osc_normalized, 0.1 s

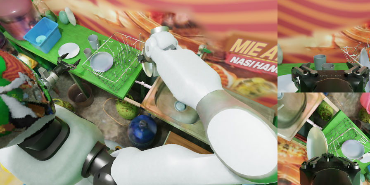R 480 -41 610, 34 42 -84, -66 74 10, 5. L 429 444 433, 100 0 -5, 0 -100 0, 102. Camera 28 -276 1224, 41 24 -88, 49 -87 0

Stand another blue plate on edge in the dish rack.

[-0.037, 0.202, -0.032, 0.050, 0.066, 0.132, 1.00, 0.000, 0.000, 0.000, 0.000, 0.000, 0.000, -1.00]
